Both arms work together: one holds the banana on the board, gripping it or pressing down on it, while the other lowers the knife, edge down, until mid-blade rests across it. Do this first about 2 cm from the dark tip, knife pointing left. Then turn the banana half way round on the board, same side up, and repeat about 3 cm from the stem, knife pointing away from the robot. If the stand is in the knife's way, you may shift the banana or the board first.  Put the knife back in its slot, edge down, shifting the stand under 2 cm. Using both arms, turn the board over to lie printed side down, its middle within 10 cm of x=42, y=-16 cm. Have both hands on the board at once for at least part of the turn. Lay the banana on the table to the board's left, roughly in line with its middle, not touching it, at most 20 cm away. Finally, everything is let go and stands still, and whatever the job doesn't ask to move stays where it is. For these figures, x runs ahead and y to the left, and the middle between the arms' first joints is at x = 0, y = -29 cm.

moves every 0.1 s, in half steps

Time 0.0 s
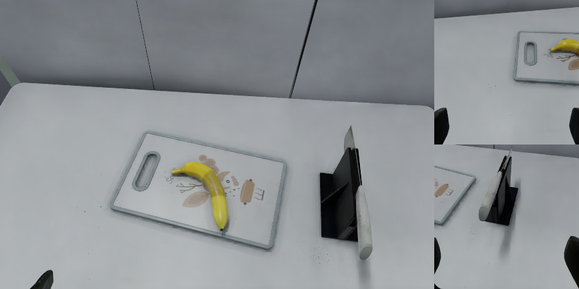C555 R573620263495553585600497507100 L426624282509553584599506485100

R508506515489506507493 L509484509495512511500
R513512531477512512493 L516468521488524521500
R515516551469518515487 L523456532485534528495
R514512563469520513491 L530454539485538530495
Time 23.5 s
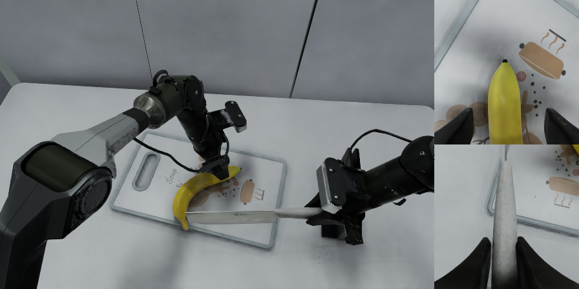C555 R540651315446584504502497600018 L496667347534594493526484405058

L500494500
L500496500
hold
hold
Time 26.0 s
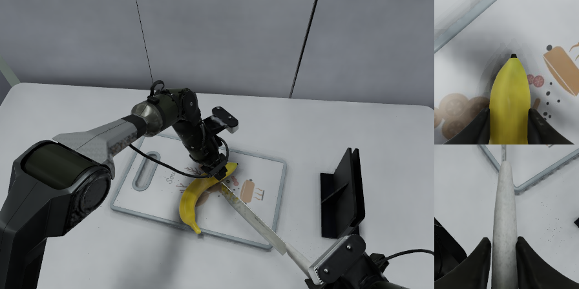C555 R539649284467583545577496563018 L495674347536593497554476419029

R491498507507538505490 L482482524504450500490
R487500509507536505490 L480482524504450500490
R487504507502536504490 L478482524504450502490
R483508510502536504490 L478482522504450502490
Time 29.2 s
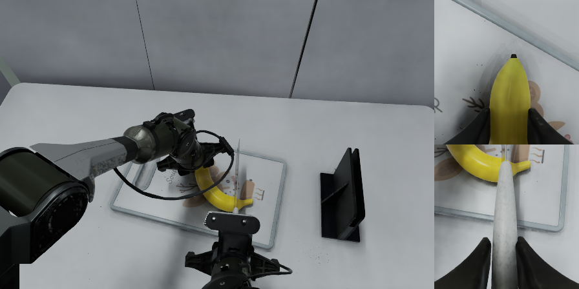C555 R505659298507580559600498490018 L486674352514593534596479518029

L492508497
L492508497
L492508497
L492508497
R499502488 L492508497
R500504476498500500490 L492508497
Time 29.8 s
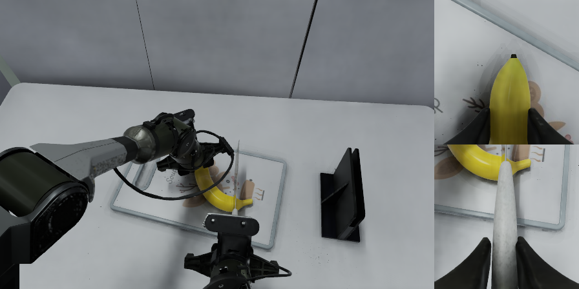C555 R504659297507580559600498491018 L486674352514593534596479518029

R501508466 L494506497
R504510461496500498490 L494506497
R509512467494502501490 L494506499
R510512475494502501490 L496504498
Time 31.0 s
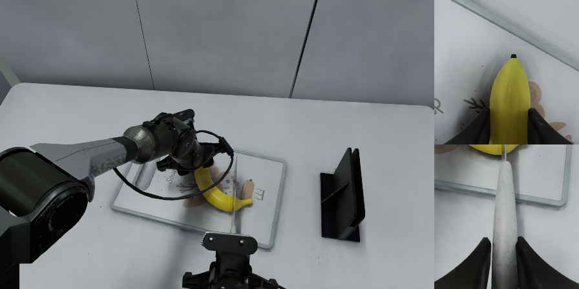C555 R504662291507582557600498491018 L486674352514593534596479518029

R504514498 L496504498
R500500500500500500490 L496504498
L496504498
L496504498
L498504498
R502504502 L496504498
R502508502 L496504498
R502506500 L498504498
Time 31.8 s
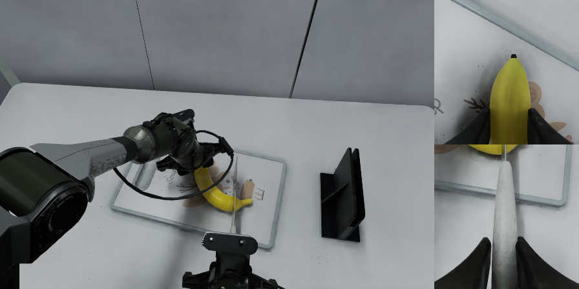C555 R504662291507582557600498491018 L486674352514593534596479518029

R500506500 L496504498
R500506500 L496504498
R502506500 L498504498
R502506500 L498504498
R500504500 L498504498
R500504498 L496504498
R500504498 L498504498
R500504498 L496504498
L496504498
L498504498
R502472500 L496504498
R504444502 L496504498
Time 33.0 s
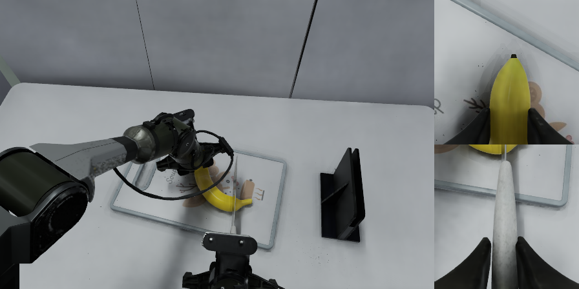C555 R504662291507582557600497491018 L486674352514593534596479518029

R527428507502502502490 L496504498
R548422515506504503490 L496504498
R550440517506506501490 L498504498
R564456518504506500490 L490486499
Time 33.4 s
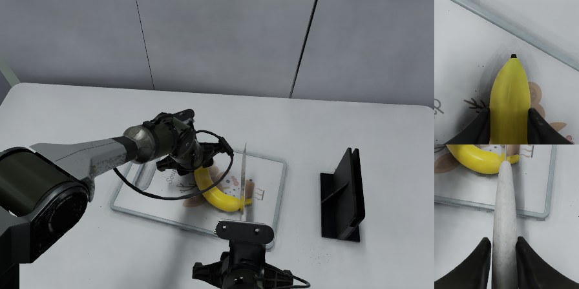C555 R509652292506581558600499491018 L486674352514593534596479518029

R574462521506504501490 L484470502
R587460522506504501490 L478454502
R558468516506502503490 L484458504
R554468519506500503490 L487452509502504496490
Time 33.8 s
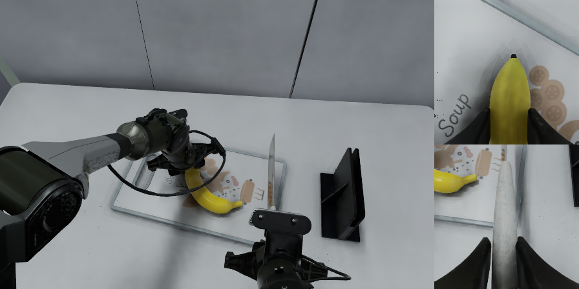C555 R520649294508580559599500488018 L480674351509595529597485520029

R560464522506500503490 L488446517507506491490
R575460525508502503490 L484438520509508491490
R552468519508500503490 L496440520509506491490
R552468519508500503490 L486448523509514489490
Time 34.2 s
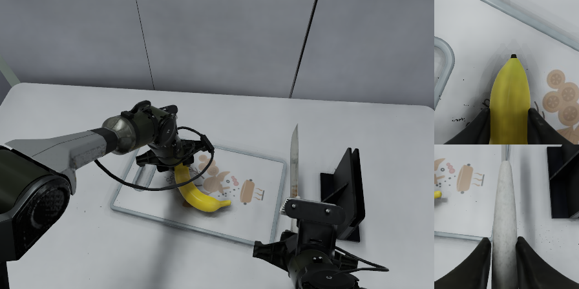C555 R531645297507579561599502486018 L474672351510596527598486516029

R560466520508500503490 L470456525511520489490
R575460523508500503490 L457460530511526489490
R554468517506500501490 L475458529513518489490
R554470517506498503490 L475456533515522488490
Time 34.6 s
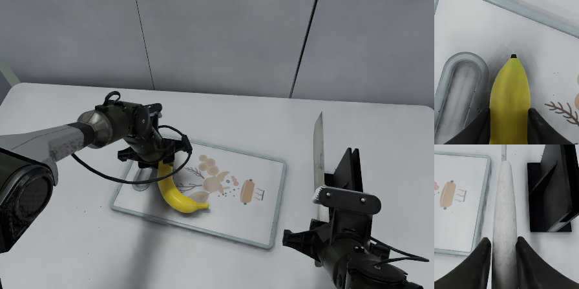C555 R541640301507577563599503485018 L465673352514596523599484505029

R560468518507500505490 L467456533513524489490
R574464521507502505490 L455458535513530491490
R550472513506500503490 L469458529513520491490
R550474513506500503490 L465460532513524493490
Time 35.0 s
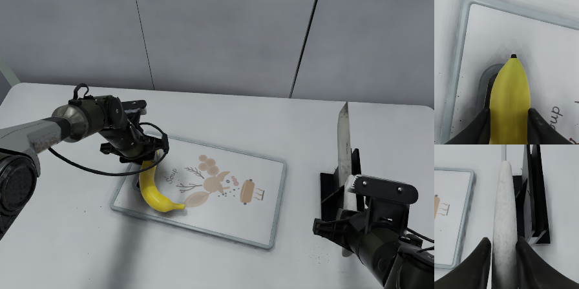C555 R551637303508576565599504484018 L456673354519596521598482492029

R558472516505500506490 L455460533513528493490
R562470518505500506490 L455462533511530493490
R539490512500498502490 L443464538511532493490
R517508508496496498490 L440464540511534493490
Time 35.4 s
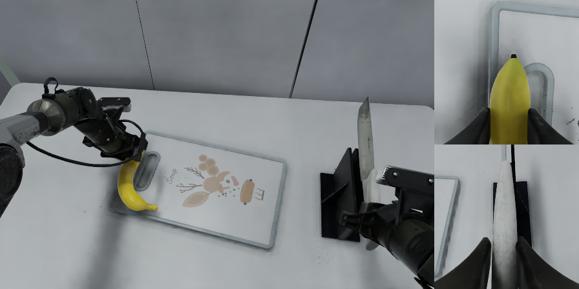C555 R561635305508576564598505483018 L446673356524595518595480478029

R505516508494498499490 L445464538513532493490
R501510506 L441464538513532493490
R498502504 L439464538513534493490
R496494504 L443464538512532495490
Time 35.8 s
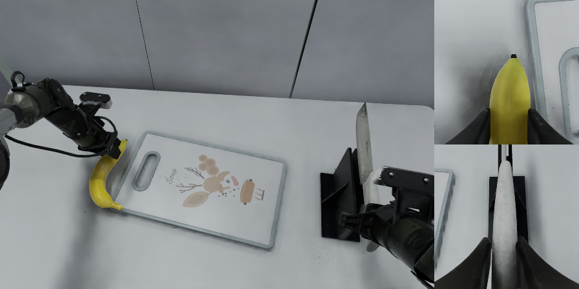C555 R562638306509578561599502483018 L432673359530595512588478459029

R496494504 L445468538512530495490
R496494504 L451470535512528495490
R496492504 L457472532512526497490
R496494502 L475470529512516497490
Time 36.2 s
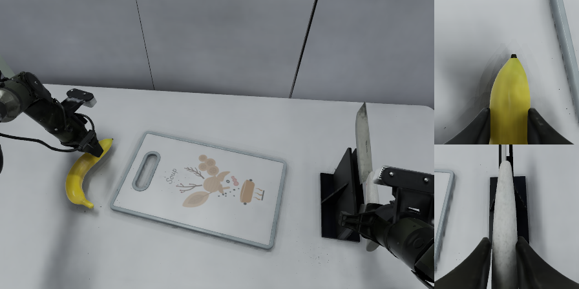C555 R562638306508578561599503483018 L423674361533594508582476448029

R496494502 L491478527512510497490
R498494502 L498486524512508499490
R498494502 L501490526512506499490
R498494502 L503480526514504499490
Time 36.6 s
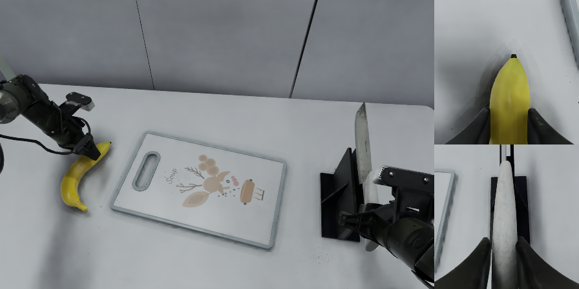C555 R561638306508578562599503483018 L421677361534594505579474444029

R500494502 L503478530516502498490
R500496502 L503484528514500499490
L505490528514498499490
L505490526512498499490
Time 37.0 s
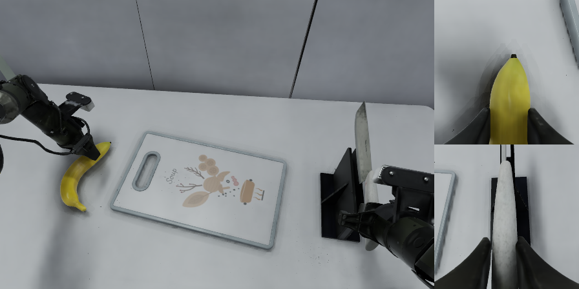C555 R561638306508578562599504483018 L420677361535594505578474442029

L505494526512498499490
L505500526512498499490
L505500526512498499490
L505500526512498501490
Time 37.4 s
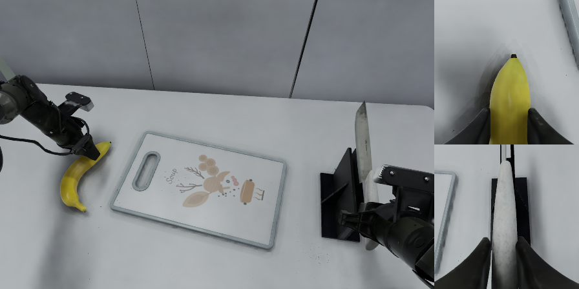C555 R561638306507578562599504483018 L420677361535593506577474442029

L505498526512498501490
L505498526510498501490
L505498526510498501490
L505498526510498501490
L505498526512498501490
L505498526510498501490
L505498526510498501490
R500502502 L505498526510498501524
R501504506 L505498526510498501524
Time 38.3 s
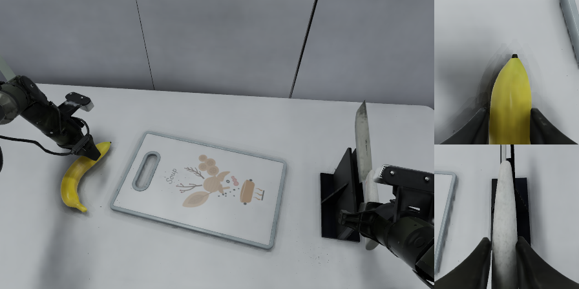C555 R561638306507578562599504483018 L420678361535593506578474442041

R500506504498500498490 L507498525510498501518
R500500500500500500490 L500500500500500500500
R500500500 L500500500500500500500
L502494502
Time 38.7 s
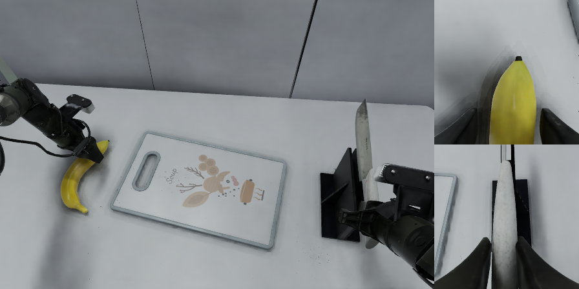C555 R561637307507578563598505483018 L420679361535593506578474443050

L502494502
L502494502
R500504500 L498484502
R500506498498500496490 L494476503
R498510498496500496490 L488460503502500500505
R500512500496500496490 L482444502504500500505
R500514500494500497490 L476426504508498503500
R500516500494500497490 L477406510517496504500
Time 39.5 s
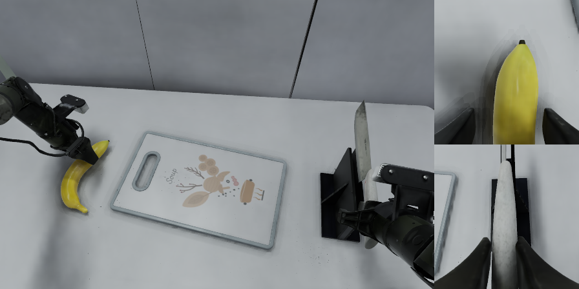C555 R561638307508578562599504483018 L417676360535594505578474443055

R500514500494500497490 L502404524523488514500
R500514498494500497490 L529414533526480520500
R500510498 L552426537530472521500
R500510496 L568430539534470521500
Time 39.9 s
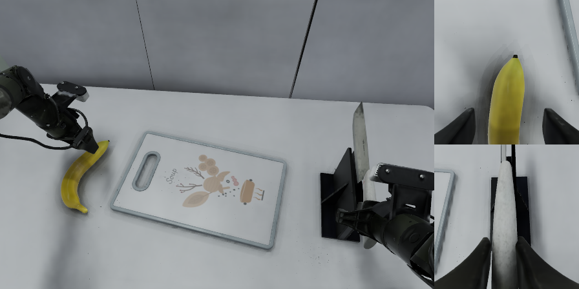C555 R561639307508579561599503484018 L420668362524596516586487450055

R500508496 L577444523536470517500
R502508496 L581456506533468513500
R502508498 L567464503529474507500
R500504498 L560480492522480502500
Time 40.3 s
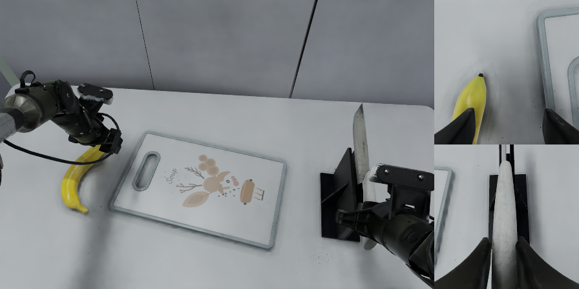C555 R561640307509580560599502483018 L432667360512595529593500462055

L557490484518484500500
L552496479516486498500
L539486492516490498500
L534482497514492499500
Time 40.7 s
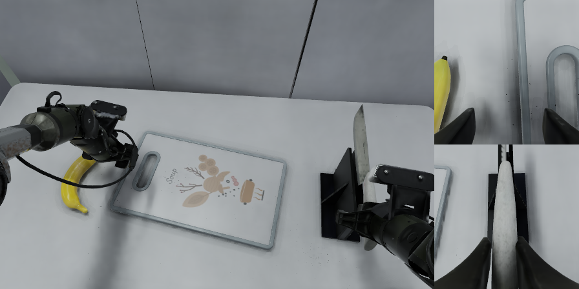C555 R562640307509580559599501483018 L439672354509595531595502469055

L528480499514494497500
L526482497514496497500
L526482499512496497500
L524478504512496497500
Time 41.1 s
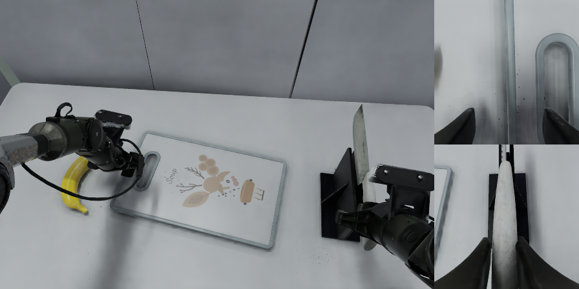C555 R561640307509580559599501483018 L441675351508595531596502471055

L521474508514496497500
L519474510514498497500
L519472510512498497500
L521472510512498497500
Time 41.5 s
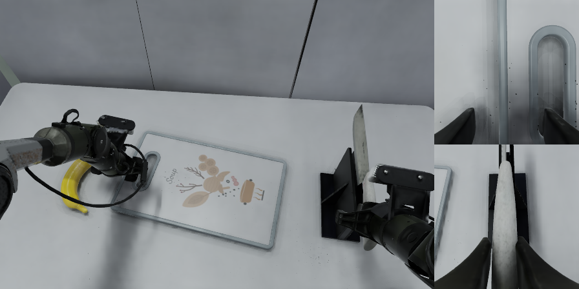C555 R561640307509580559599501483018 L442677349507595532596502473055

L519472510512498497500
L515470513512498497500
L514466517512500495500
L512464521514500495500
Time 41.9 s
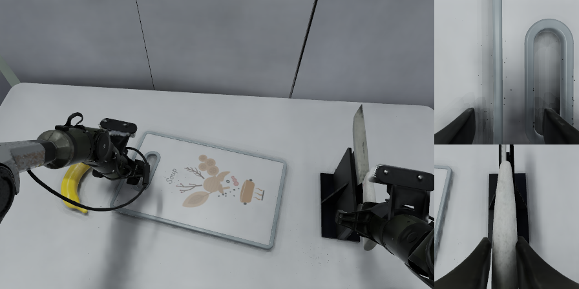C555 R561640307509580559599501483018 L443678347506595531596502473055

L512464521514500497500
L512464521512500497500
L512464519512500497500
L510470517510500497500
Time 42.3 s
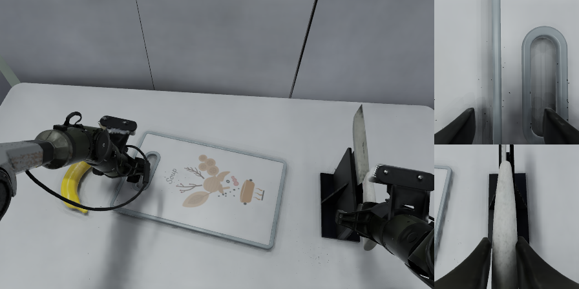C555 R561640307509580559599501483018 L444676348507594534596503473055

L507480513508500497500
L505488510
L503494506
hold
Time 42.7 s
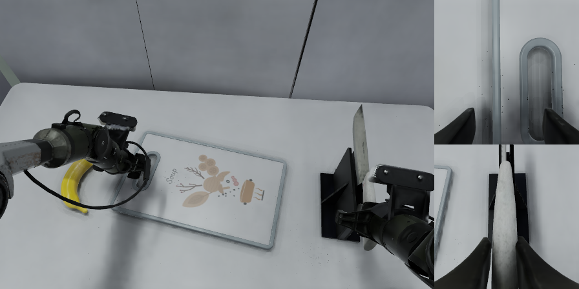C555 R561640307509580559599501483018 L445674350508593537596503473055

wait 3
R500504498 L502504504
R498508498498498498490 L503506510500496500500
R498514498 L503508508
R500518498494498497490 L500514502
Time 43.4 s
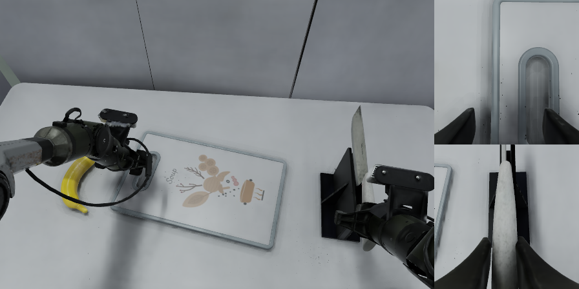C555 R561640307509580559599501483018 L445673352508592538597502475055

R500520500494498497490 L498518498
R500522500493498495490 L498520496
R500516500 L498518496
R500516500496500496490 L498518496
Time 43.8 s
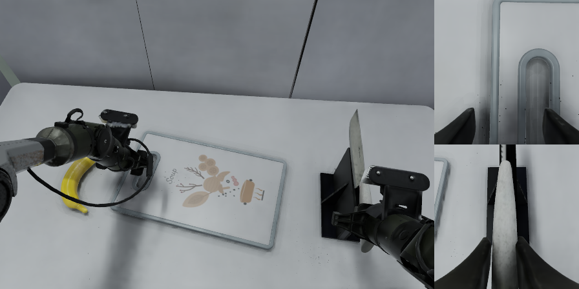C555 R561642307510582557599499484018 L446674352508592538597502476055

R500500500500500500490 L500500500500500500500
R500500500
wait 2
L498506496498502502500
L493510491496504502500
L493510491494504505500
L493514491494504505500
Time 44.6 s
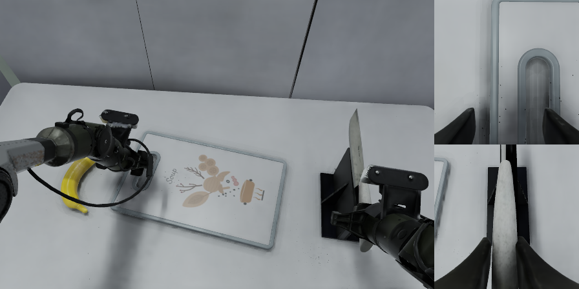C555 R561643307510582556599499483019 L446674352508592538597502475055

L495516490
L495516490
L493520491
L495522490
L495524490
L495526492
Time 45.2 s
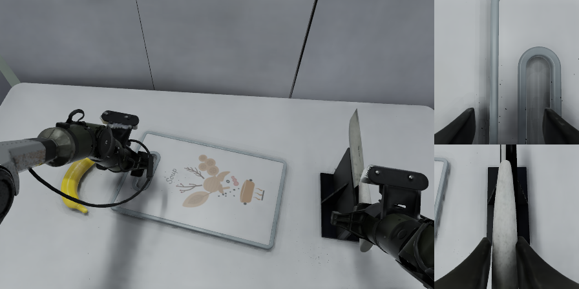C555 R561643307510582556599499483019 L446675352508592538597502475055

L495530492
L495528490
L493530491
L495530490
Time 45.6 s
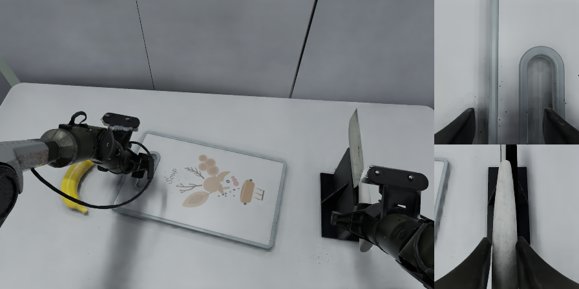C555 R561643307510582556599499484018 L446677352508592538597502475055

L495528490
L493528489
L495530488
L495530488
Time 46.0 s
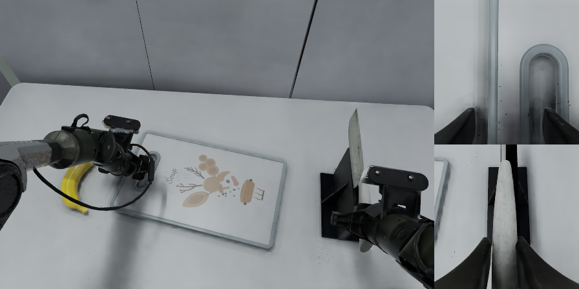C555 R561643307510582556599499484018 L446679352508592538597502475055

L495530488
L495528488
L495528488
L495528488
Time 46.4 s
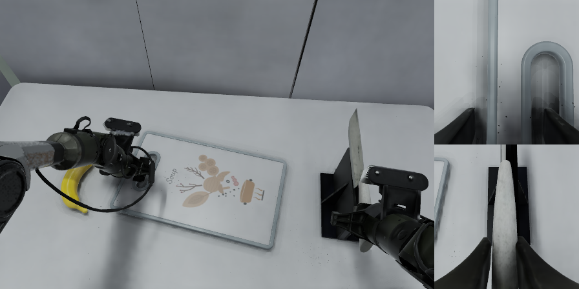C555 R561643307510582556599499484018 L445681352508592538597502475055

L495530488
L495528488
L500500500500500500500
L500500500
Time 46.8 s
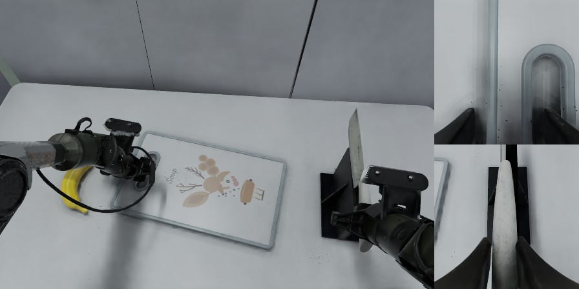C555 R561643307510582556599499484018 L446681353508592539597502475055

L500504498
L500504498
L498506496
L497506494
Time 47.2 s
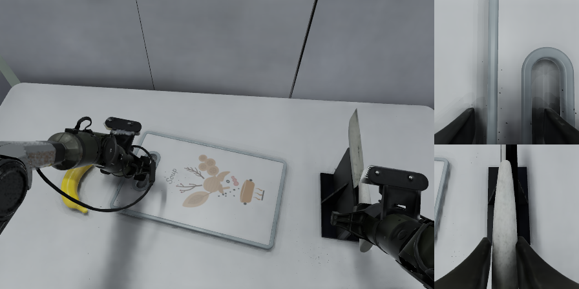C555 R561643307510582556599499484018 L446681353508592539597502475055

L497506494
R500496500 L497506494
R502490498504500502490 L497506494
R502486498506500503490 L500504496
R502482500506500503490 L500504496
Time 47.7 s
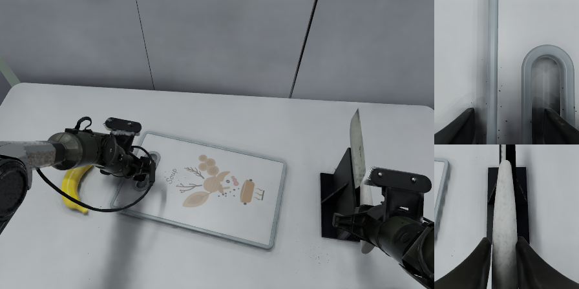C555 R561642306509581557599500484018 L446681353508592539597502475055

R498480502506500503490 L500504498
R498480504506500503490
R498484504506500503490
R498488504
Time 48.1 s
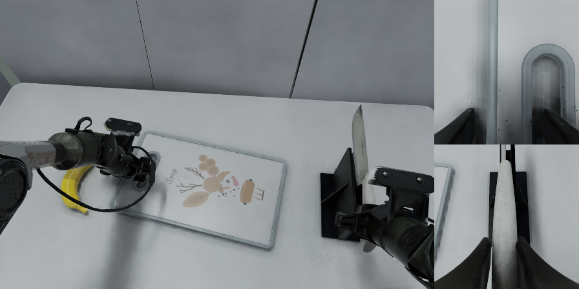C555 R561640306509580559599502484018 L446681353508592538597502475055

R498492504
R498494504
R496494504
R496492504
R498494504
R498494504
R498496504
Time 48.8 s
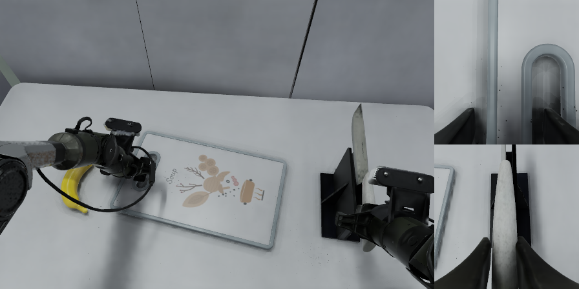C555 R561640306508580560599502484018 L446681353508592538597502475055

R500496502
R500496502
hold
R502504504498500498490
R504510504496500496490
R504516504494500497490
R502520502491500495490
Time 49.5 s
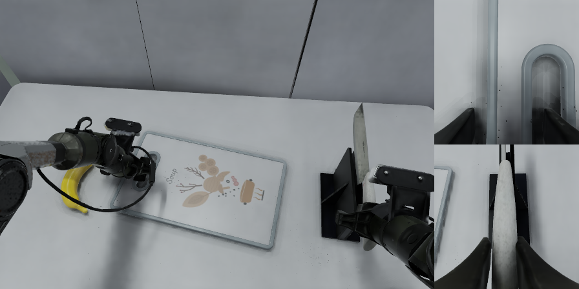C555 R561640307509580559599502483018 L446681353508592538597502475055

R500522502491500495490
R498524502491500495490
R500526500489500495490
R500526500489500495490
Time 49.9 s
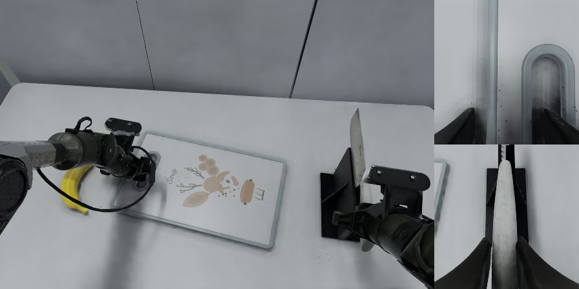C555 R561643307510582557599499484018 L446681353508592538597502475055

R498526500489500495490
R500500500500500500490
R500500500
hold
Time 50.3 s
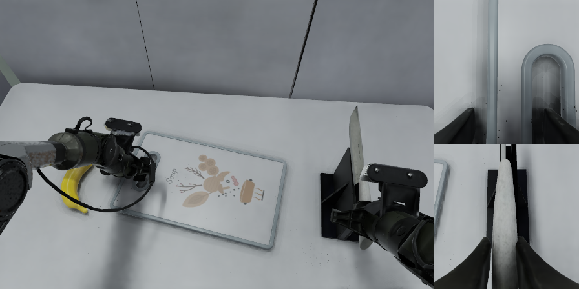C555 R561643308510582557599499484018 L446681353508592538597502475055

R500504498
R502504498
R502506498
R502500496
R502496496502500500490
R502492496
R502490496504500502490
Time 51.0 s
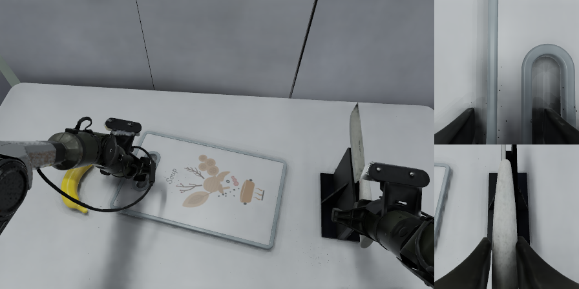C555 R561641308510581558599500484018 L446681353508592538597502475055

R502490496
R502490496504500502490
R502494496
R501500494
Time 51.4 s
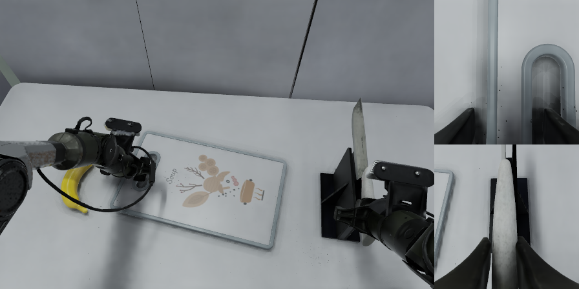C555 R561639308509579560599501484018 L446681353508592538597502475055

R501504494
R502506496
R502506496
R500506496
R500504496
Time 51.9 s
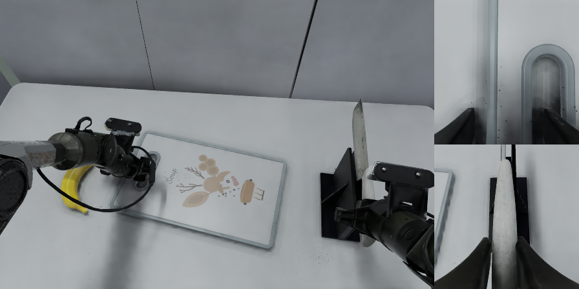C555 R561640308509579560599501484018 L446681353508592538597502475055

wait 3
R499506494496500500490
R501512488494500499490
R501516488492500499490
R499520490492502499490
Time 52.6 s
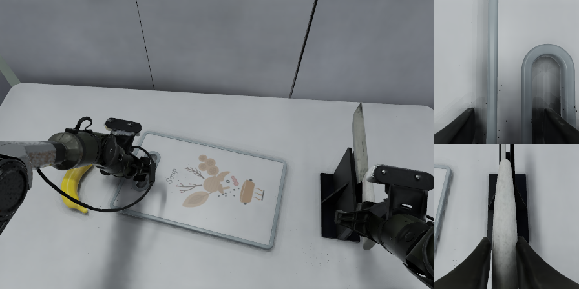C555 R561641307509580559599501484018 L446681353508592538597502475055

R499522494490500497490
R500524496490500497490
R500528496487500495490
R500528498487502495490
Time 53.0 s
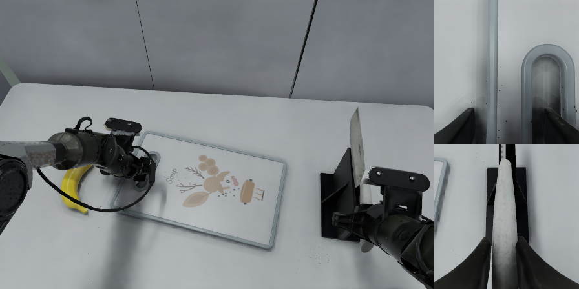C555 R561643307510582557599499484018 L446681353508592538597502475055

R498528498487502495490
R500500500500500500490
R500500500
hold
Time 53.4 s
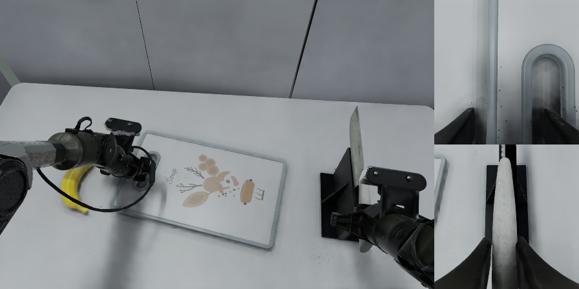C555 R561644307510582556599498484018 L446681353508592538597502475055

hold
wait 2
R500494500
R500488500504500502490
R500480500506500503490
